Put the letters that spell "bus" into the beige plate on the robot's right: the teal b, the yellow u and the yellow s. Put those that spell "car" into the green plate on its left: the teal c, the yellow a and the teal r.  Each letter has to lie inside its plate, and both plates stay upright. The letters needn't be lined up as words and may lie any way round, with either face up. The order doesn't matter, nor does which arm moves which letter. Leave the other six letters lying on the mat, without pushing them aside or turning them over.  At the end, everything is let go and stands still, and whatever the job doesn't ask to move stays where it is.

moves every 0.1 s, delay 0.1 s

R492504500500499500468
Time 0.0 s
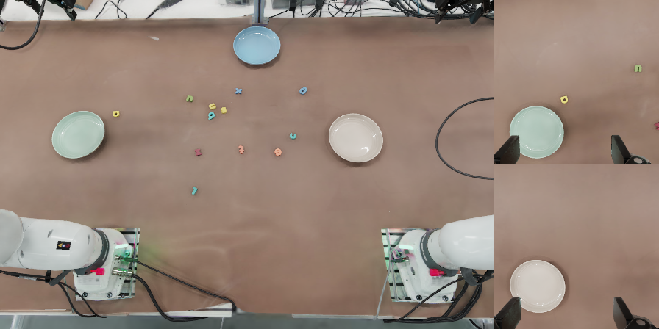C571 R628658405497600498600503501086e636594286 L370652403500600503599500485085e374595283

R485508500501498500467
R463519499501495500469
R445529498502492500484
R428539496503489500500
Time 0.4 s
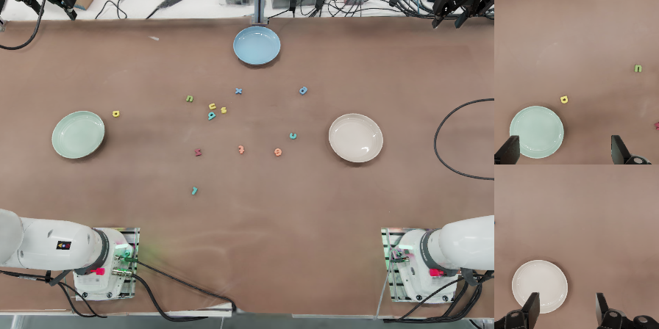C571 R617663405497600498600503508053e634595286 L370652403500600503599500485085e374595283

R420544495503488500500
R418546494504486500500
R419545494505484500500
R421545495505482500500
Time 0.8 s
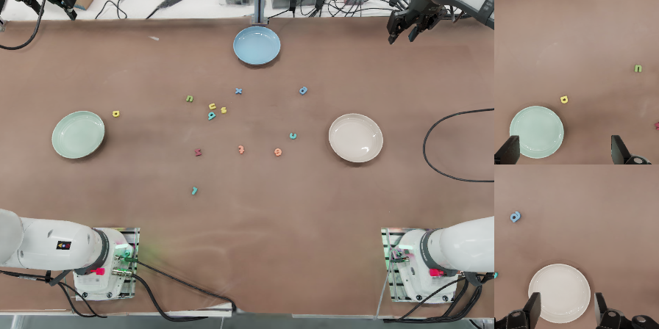C571 R594675403496600501597503523053e631595287 L370652403500600503599500485085e374595283

R422544496506480500500
R423544498506478500500
R424544499506476500500
R424544500506475500500
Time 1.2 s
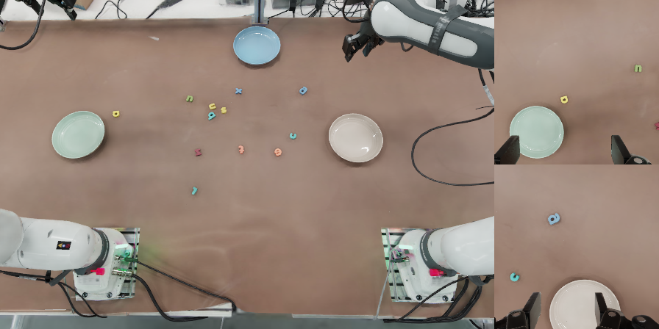C571 R567688400493600505590504543053e626597292 L370652403500600503599500485085e374595283

R424544501507474501500
R423544502507474501500
R422544502506473501500
R420543503506474502500
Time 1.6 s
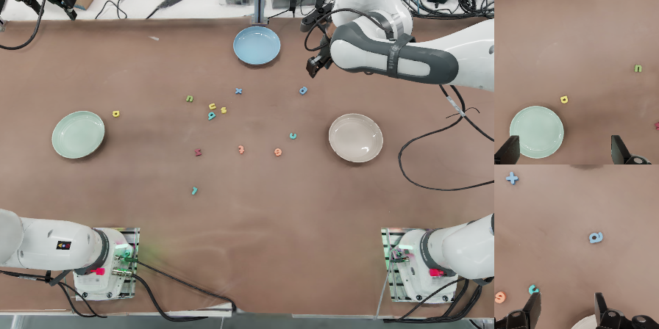C571 R543702397489599509576503565053e619601299 L370652403500600503599500485085e374595283

R417542506505475503500
R416542508505477503500
R415542509505478503500
R413542509504480503500
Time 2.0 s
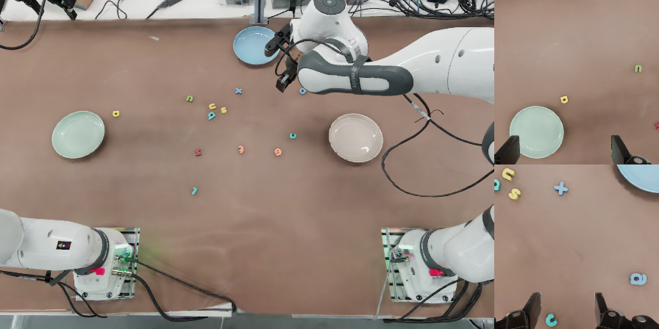C571 R519716395484598509558502581053e610610309 L370652403500600503599500485085e374595283

R412543509504481503500
R412544509503484503500
R412546510503486503500
R419549512503490502500
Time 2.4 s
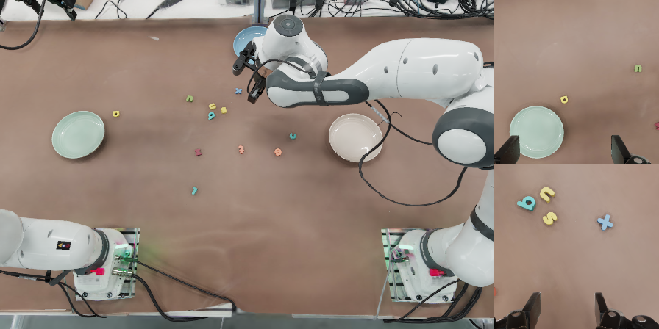C571 R490731393479597508542502591053e595628319 L370652403500600503599500485085e374595283

R426552514502493501500
R447545516502496500500
R465536517502498499500
R482519516
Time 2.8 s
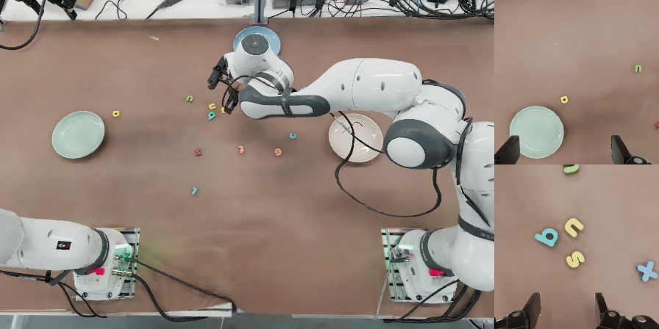C571 R475745393477597507539503592053e586643322 L370652403500600503599500485085e374595283

R493505514
R499496511
R501493507
R501494505502498498500
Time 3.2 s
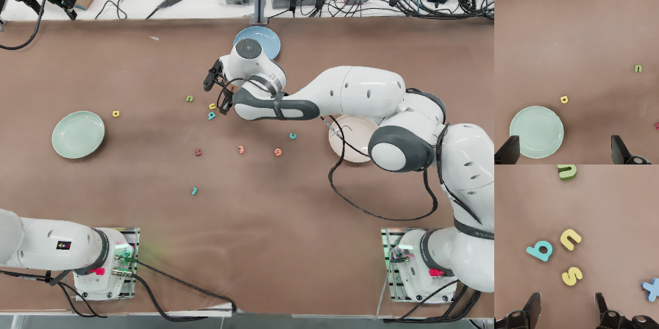C571 R473747396477597508539502592053e583650323 L370652403500600503599500485085e374595283

R501496503502498498500
R501497502
hold
hold
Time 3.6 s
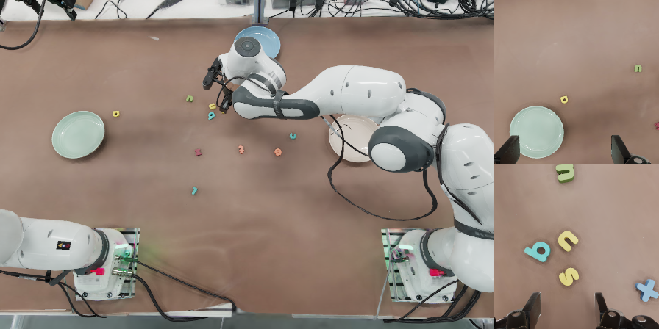C571 R473746396478597509538500592053e582650323 L370652403500600503599500485085e374595283

hold
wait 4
R497506501500498501500
R493512502500496501500
R489522503500494502500
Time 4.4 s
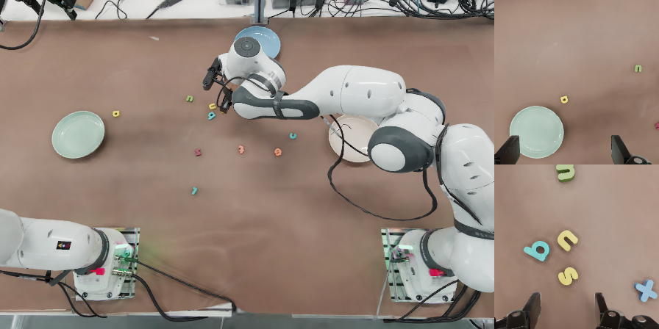C571 R473747397478597509536500593053e582652323 L370652403500600503599500485085e374595283

R484529505500494502500
R484529505500496503500
R485525505500498503500
R488517504
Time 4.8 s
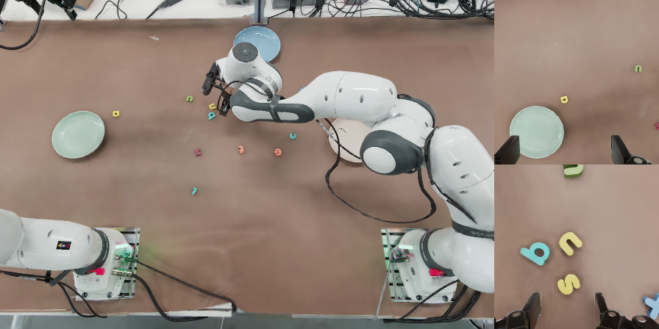C571 R471755397477597508531499595053e580658323 L370652403500600503599500485085e374595283

R490510504
R492506504
R493505503
R494505502
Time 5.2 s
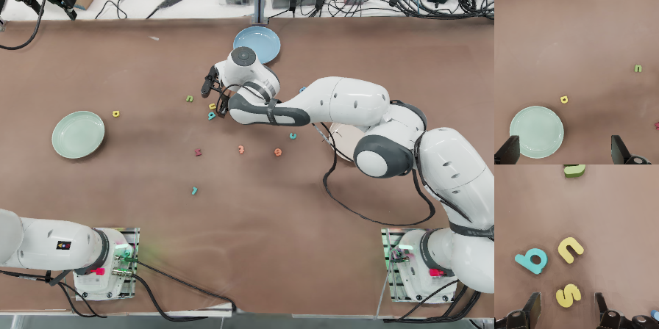C571 R469757398476597508531499595053e579663323 L370652403500600503599500485085e374595283

R495506502
R496505501
R497504501
R497503501
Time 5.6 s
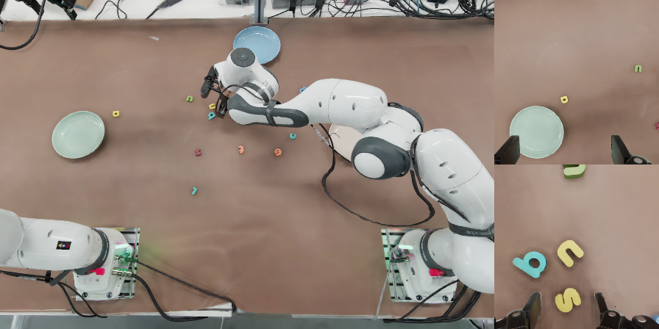C571 R468758398476597508531499595053e578665323 L370652403500600503599500485085e374595283

R497501501
R498501501
R498501500
R498501499
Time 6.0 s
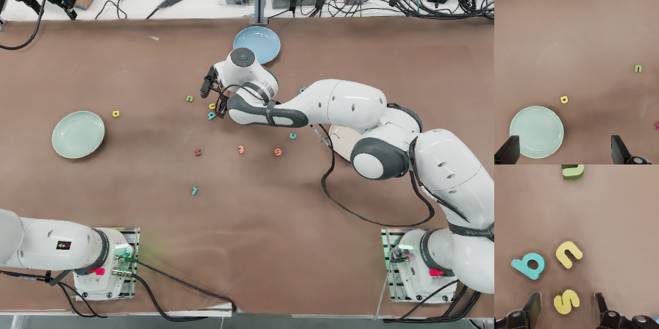C571 R468759398476597509531499595053e578666323 L370652403500600503599500485085e374595283

R498501499
R498500499499500500460
R499499499499500500460
R500498500499500500460
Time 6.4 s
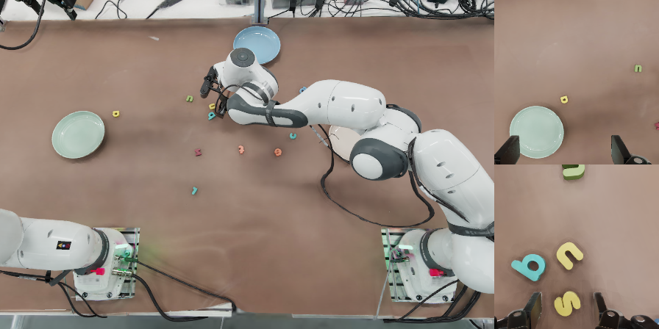C571 R468759398476597508531500595036e578667323 L370652403500600503599500485085e374595283

R500498500500500500464
R502493499500500500476
R504487498500500500476
R510472496500500500476
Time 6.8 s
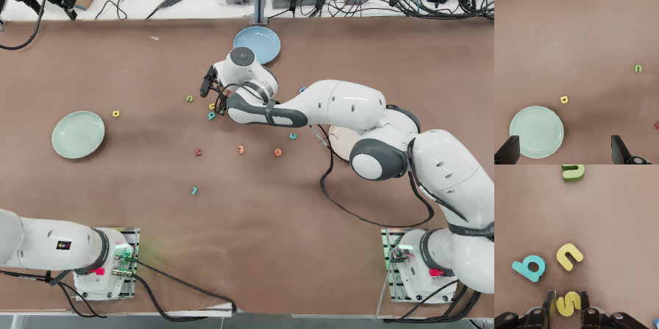C571 R467758398475597508531500595025e578665323 L370652403500600503599500485085e374595283

R517459494
R528456490
R537459486
R535473485
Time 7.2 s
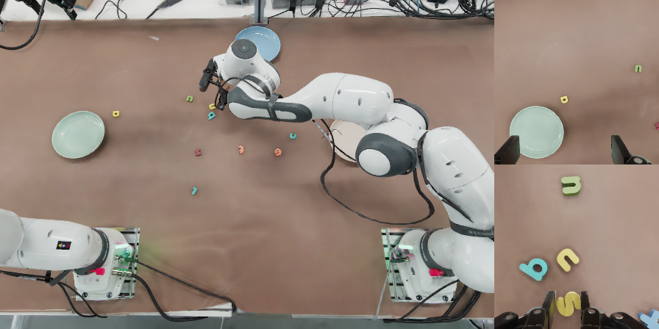C571 R469747399474596509531499595025e581658324 L370652403500600503599500485085e374595283

R529486485
R521496486
R514501488
R510502491
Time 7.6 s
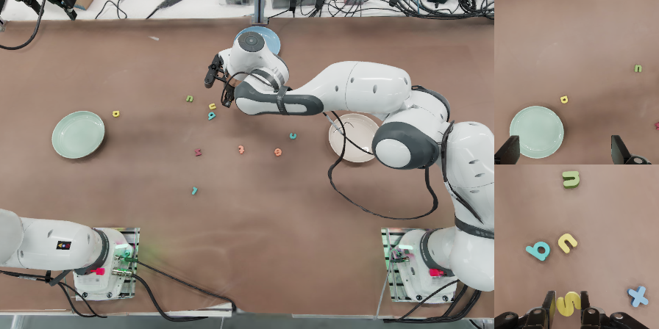C571 R474744397476597508530499595025e584648324 L370652403500600503599500485085e374595283

R509501493
R511501493
R511504491498501499490
R509508489497501498490
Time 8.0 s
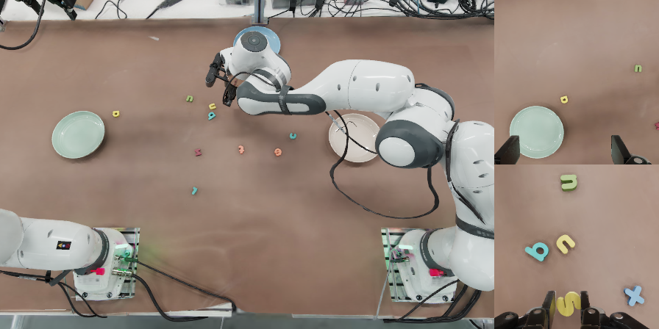C571 R475741398474596510531499595025e586646324 L370652403500600503599500485085e374595283

R505510489497501498490
R501509491
R498506495
R497503499
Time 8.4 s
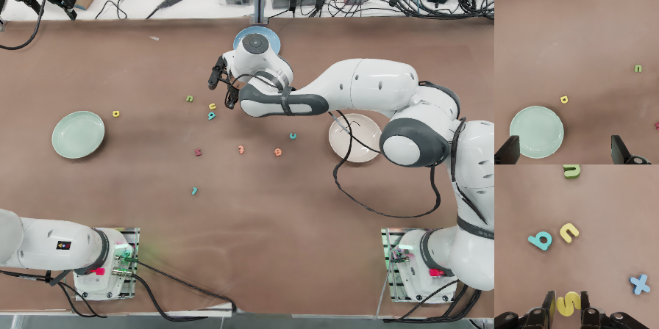C571 R477744395476597508531500595025e586644324 L370652403500600503599500485085e374595283

R497500501
R497500501
R497500502
R497500502
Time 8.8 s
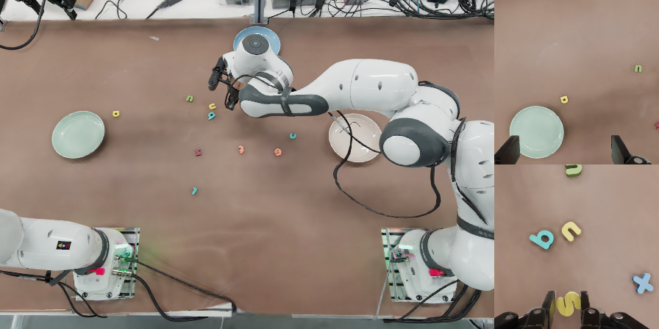C571 R477744395476597507531501595025e586644324 L370652403500600503599500485085e374595283

R497500502
R498500503
R498501503
R499502503
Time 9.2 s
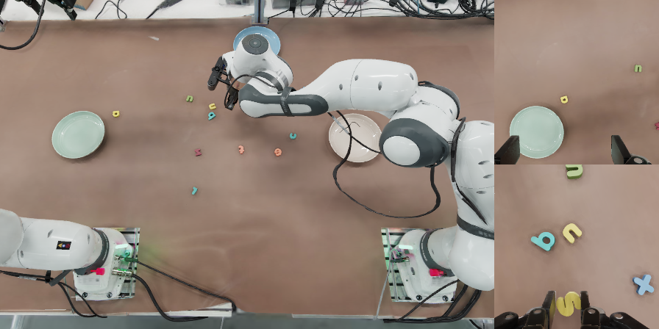C571 R476743395476597508532501595025e586644324 L370652403500600503599500485085e374595283

R500502502
R500503502
R500502501
hold
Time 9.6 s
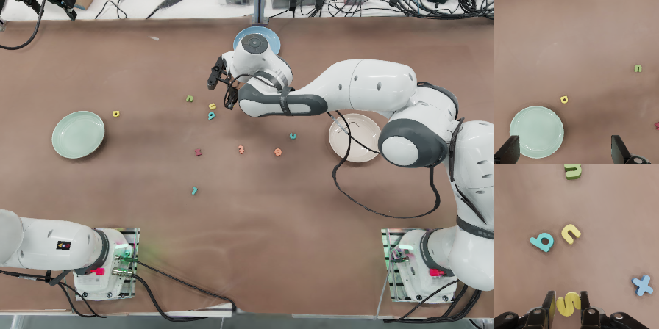C571 R476744396476597507532501595025e586645324 L370652403500600503599500485085e374595283

hold
hold
hold
hold
R509499498 L507504498500500500466
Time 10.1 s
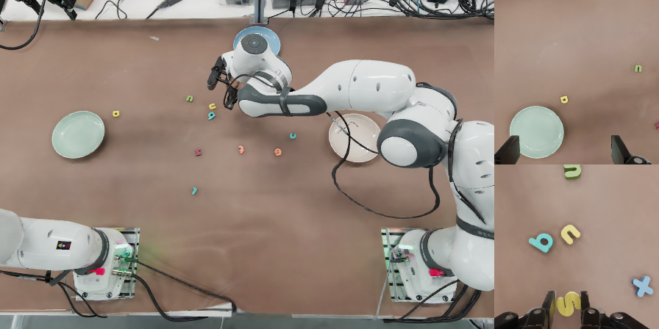C571 R476744396476597508532500595025e586645324 L370652403500600503599500485085e374595283

R517499495 L515508496500501500466
R540498489500501500490 L536519491500502500468
R563497482500502501490 L555527487500503500483
R586494475500503500490 L572535481500504500500
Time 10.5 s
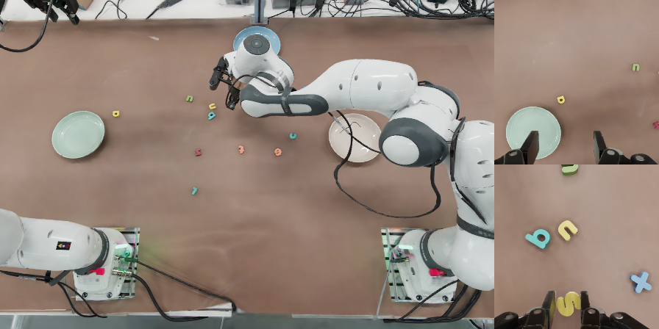C571 R480745396475597508533501594025e590641324 L378656403500600502599500483052e375595283

R603491467500504499490 L579539475501505500500
R610489459500505499490 L581540472501506500500
R611488453500505499490 L579540471501506500500
R610489450500505499490 L577539471501507500500
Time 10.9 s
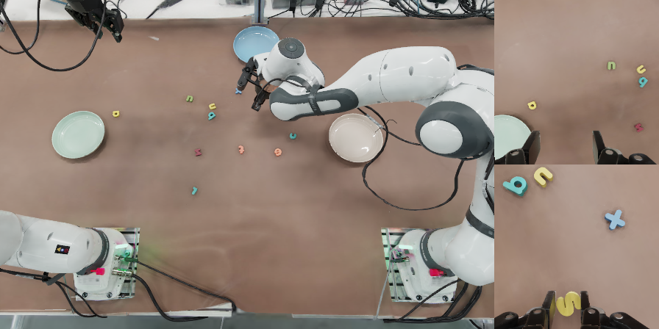C571 R507745394476597510539500592025e603625321 L404669398500600502597500476052e379595281

R608490450500505499490 L576539472501507500500
R606490452500505500490 L576539474501508500500
R604491454501505500490 L576540476500508500500
R603491456502505500490 L577541480500509500500
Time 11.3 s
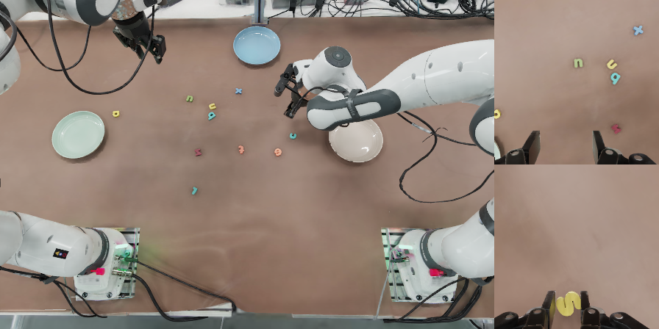C571 R537744386476597510545502589025e617610313 L429681390500600502595501468052e383595281

R602492457502505499490 L579543483500509500500
R602492458502504498490 L580545485500509500500
R602492459503504497490 L580545485500509501500
R602497461503503497490 L579544487500510501500
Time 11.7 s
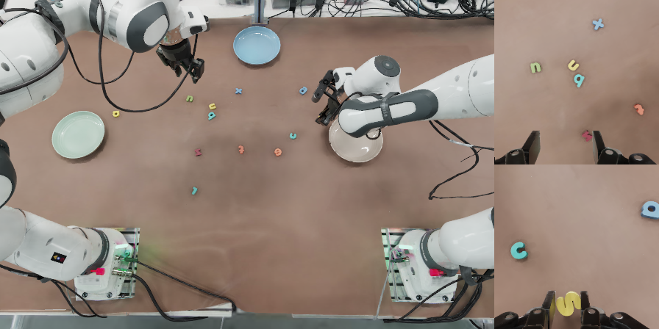C571 R565743379474596509551505586025e627601302 L454695383501600501591499459052e389598287

R603502462504502496490 L580542489500510501500
R593515466504501495490 L582541491500509501500
R582525470504500494490 L583541492501509501500
R556529476503500495490 L585542492501508501500
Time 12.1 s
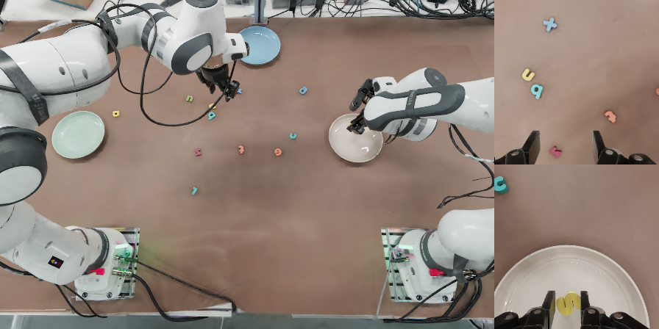C571 R592746372474596512553504585025e630597294 L477708377501600500586499449052e399604295

R535530482502499496490 L587543492501508501500
R517525488501499497490 L587543492500507501500
R508521492 L588543492500506501500
R505517493 L588545493500505501500
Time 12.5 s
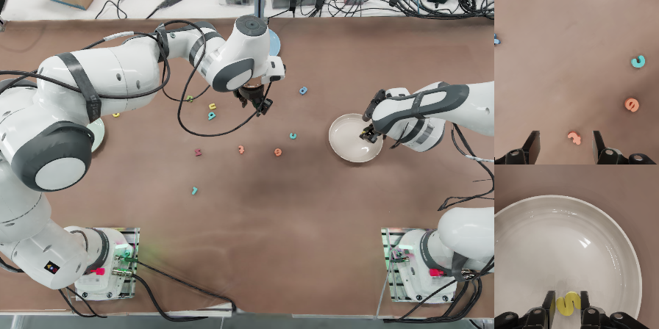C571 R599753369476596513554502584025e633598297 L502721372500600500582500442052e412616304

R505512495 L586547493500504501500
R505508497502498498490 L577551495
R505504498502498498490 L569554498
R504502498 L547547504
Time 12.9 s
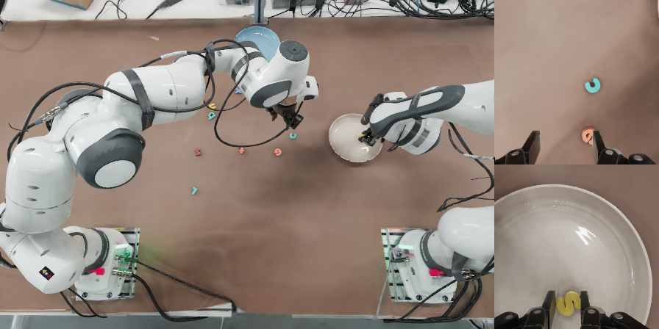C571 R600756368477596512554502584025e634600301 L528739367501600499579498439052e427635309

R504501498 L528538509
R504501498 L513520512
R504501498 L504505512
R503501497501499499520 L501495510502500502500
